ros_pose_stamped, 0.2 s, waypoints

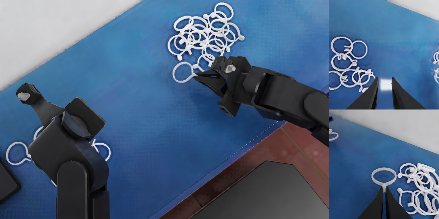R 518 -84 63, 78 41 -48, 49 -87 6, 3. L 569 154 110, 33 -27 -90, 11 -94 32, 21. Base. Camera 328 143 885, 21 -15 -97, -59 -80 0
right_pose: {position: {x: 0.5184, y: -0.0841, z: 0.0627}, orientation: {x: -0.827, y: -0.235, z: -0.500, w: 0.105}}
right_gripper: {position: 0.0030}
left_pose: {position: {x: 0.5687, y: 0.1536, z: 0.1097}, orientation: {x: 0.973, y: 0.080, z: 0.159, w: 0.150}}
left_gripper: {position: 0.0209}
base: {forward: 0.0000, left: 0.0000, turn_left: 0.000}

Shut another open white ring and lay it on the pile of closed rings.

right_pose: {position: {x: 0.5244, y: -0.1030, z: 0.0524}, orientation: {x: -0.847, y: -0.194, z: -0.485, w: 0.096}}
right_gripper: {position: 0.0000}
left_pose: {position: {x: 0.5812, y: 0.1731, z: 0.1050}, orientation: {x: 0.973, y: 0.118, z: 0.152, w: 0.125}}
left_gripper: {position: 0.0199}
